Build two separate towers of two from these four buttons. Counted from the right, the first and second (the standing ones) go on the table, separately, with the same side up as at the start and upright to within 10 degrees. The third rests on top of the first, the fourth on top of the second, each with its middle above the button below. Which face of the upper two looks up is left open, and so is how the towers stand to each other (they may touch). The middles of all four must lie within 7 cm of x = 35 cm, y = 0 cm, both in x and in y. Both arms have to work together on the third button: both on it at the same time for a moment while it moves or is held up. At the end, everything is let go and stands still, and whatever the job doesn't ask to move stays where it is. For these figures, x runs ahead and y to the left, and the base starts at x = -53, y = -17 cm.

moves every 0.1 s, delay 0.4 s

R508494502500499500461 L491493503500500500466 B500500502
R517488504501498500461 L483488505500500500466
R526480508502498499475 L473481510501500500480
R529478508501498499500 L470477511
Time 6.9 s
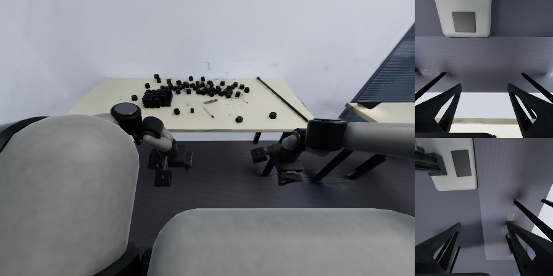C547 R559619316500600497502503600089e614530265 L468618318500600498400500498089e408542262

R533475508501498500500e497468474 L465474512
R538473509501498500500e495469472 L462472514
R540468513502499499500 L460470514
R538468513502498499500 L462470514
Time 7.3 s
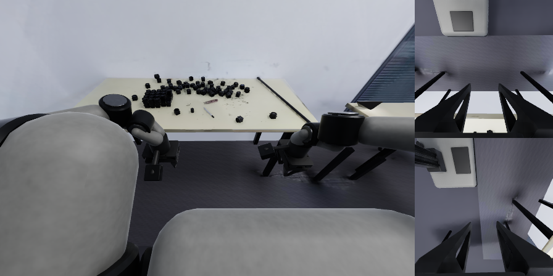C547 R566614318500600497499503600048e615524259 L461613320501600499400501500053e408536261

R533474508501498499500 L465473513501500500500
R531478506501498500500 L469476512
R525481505 L476480509
R523483504501499500500 L478482509
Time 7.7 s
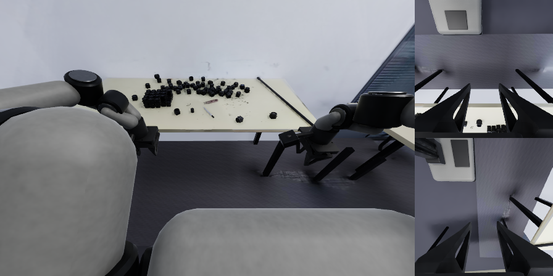C547 R580603322500600498495502600049e614514250 L445602325500600499400500500054e408529259

R512490502 L491490506
R504497500 L499497503
L504500500
L503501499
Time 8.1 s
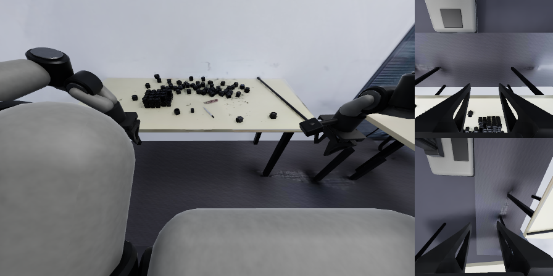C547 R591594325500600499492501600049e613510244 L431593330500600499400500499054e409526259

L503500499
L503501499
L502500499
hold
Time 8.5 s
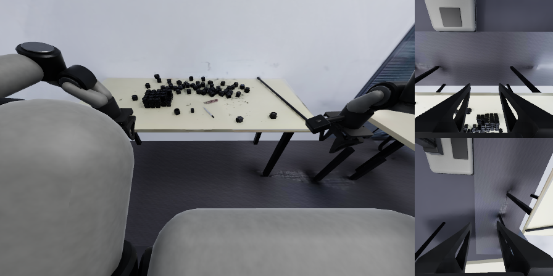C547 R593592325500600500491500600049e613509242 L429591331500600500400500499054e409526260

B505500500
B510500500
B515501500
B518501500
B519501500
B519501500
B519502500
B519502500
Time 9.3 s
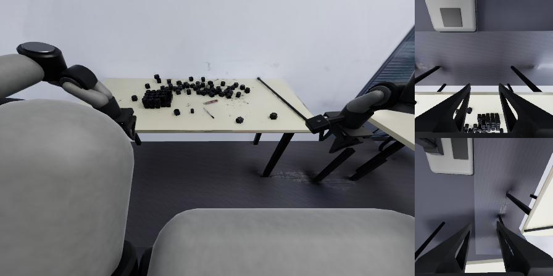C547 R593592326500600500491500600049e613509243 L430591331500600500400500499054e409526261

B520502500
B520502500
B520502500
B520502500
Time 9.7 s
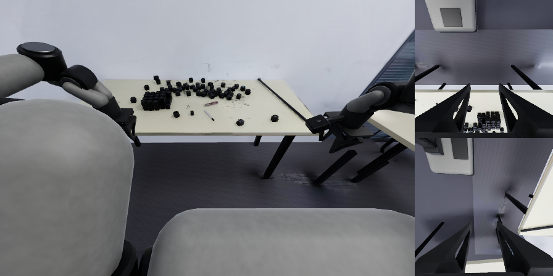C546 R596589328500600500491500600049e616505245 L433587333500600500400500499054e412523263

B519502500
B519502500
B519502500
B519502500
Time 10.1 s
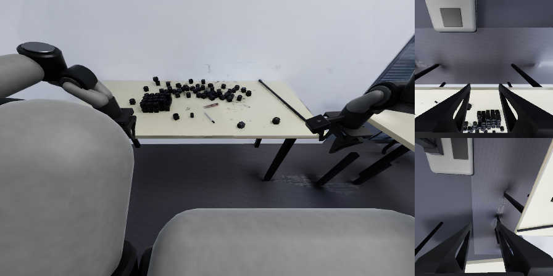C546 R590589329500600500491500600049e610506247 L427588334500600500400500499054e406523263

B520502500
B520502500
B520502500
B520502500
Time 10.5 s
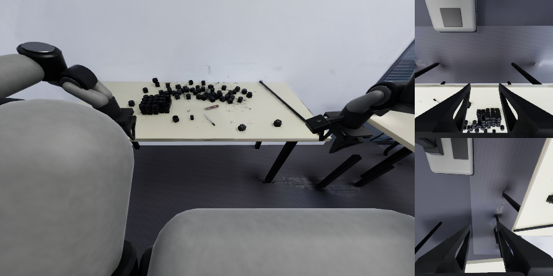C546 R596589328500600500491500600049e615505245 L433587334500600500400500500054e411523263

B519502500
B519502500
B519502500
B519502500
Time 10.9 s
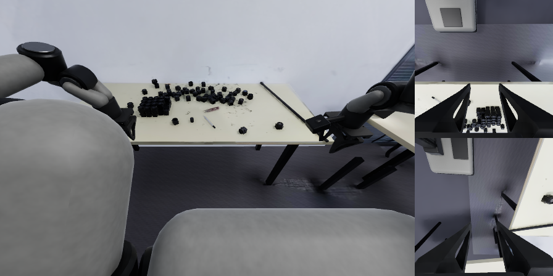C546 R597590326500600500491500600049e616507243 L433589332500600500400500499054e412525262

B520502500
B520502500
B520502500
B520502500
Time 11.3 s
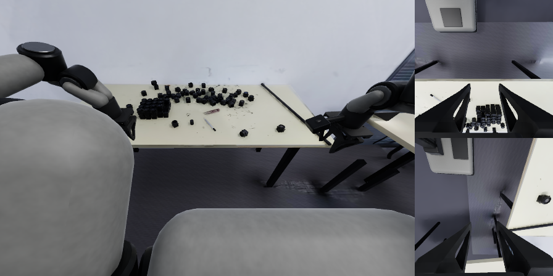C545 R597588330500600500491500600049e616505248 L433587336500600500400500499054e412522265

B519502500
B519502500
B519502500
B519502500
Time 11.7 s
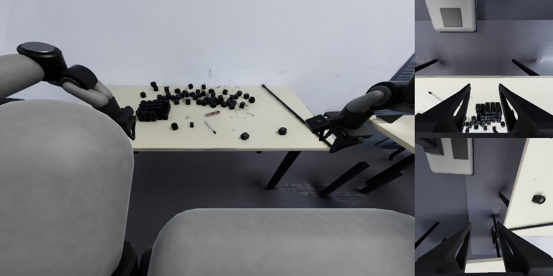C546 R596590329500600500492500600049e615506246 L433588336500600500400500500054e411524265

B520502500
B520502500
B520502500
B520502500
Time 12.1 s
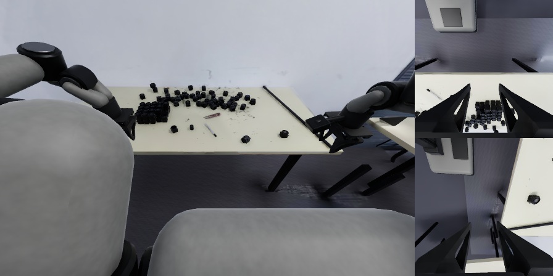C546 R595588326500600500491500600049e615504243 L432586332500600500400500499054e411522261

B519501500
B519501500
B519502500
B519502500
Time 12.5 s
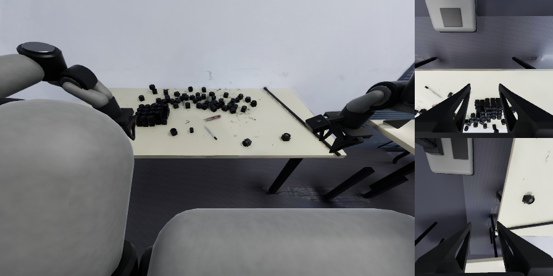C546 R595590327500600500491500600049e614506244 L432588333500600500400500500054e410524262

B520502500
B520502500
B520502500
B520502500
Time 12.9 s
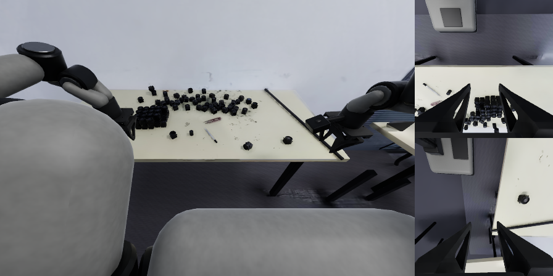C546 R595590326500600500492500600049e614507243 L431589333500600500400500500054e410524262

B519502500
B519502500
B519502500
B519502500
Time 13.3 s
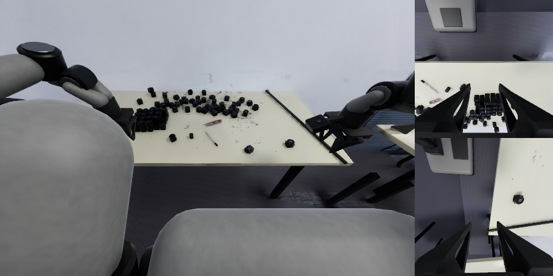C547 R597590326500600500492500600049e616507243 L434589333500600500400500500054e412524262

B520502500
B520502500
B520502500
B520502500
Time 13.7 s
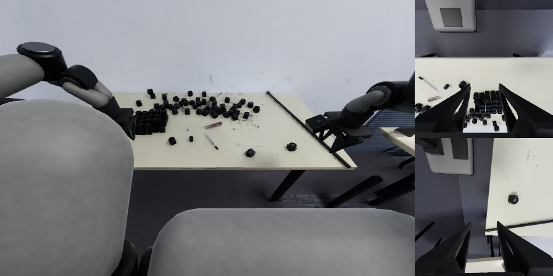C546 R595590327500600500491500600049e615506244 L432588333500600500400500499054e411524262

B519502500
B519502500
B519502500
B519502500
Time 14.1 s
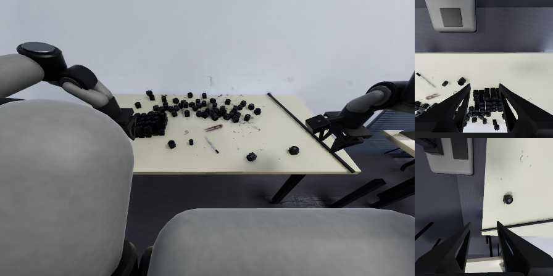C546 R597589330500600500491500600049e617505248 L434587336500600500400500499054e413523266

B520502500
B520502500
B520502500
B520502500
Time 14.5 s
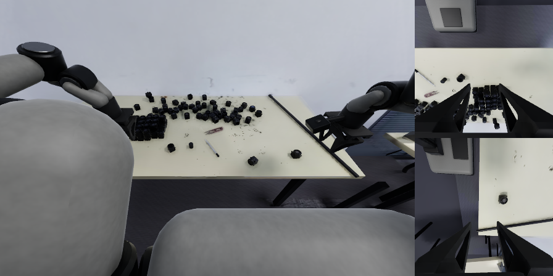C546 R597590325500600500492500600049e616507242 L434589332500600500400500500054e412524262

B519502500
B519501500
B519501500
B519502500
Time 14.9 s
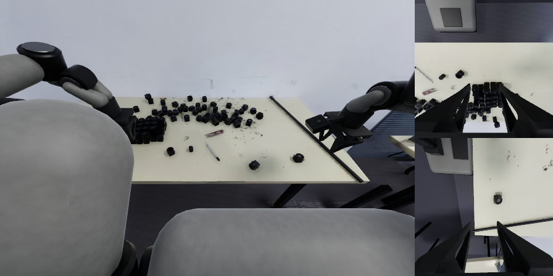C546 R596589325500600500491500600049e615506243 L432587332500600500400500500054e411523261

B520502500
B520502500
B520502500
B520502500
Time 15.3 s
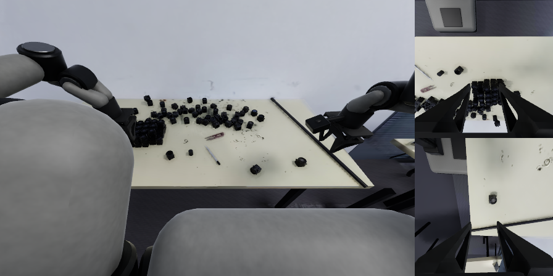C546 R597590329500600500491500600049e617506246 L434588335500600500400500499054e413524264

B519502500
B519502500
B519502500
B519502500
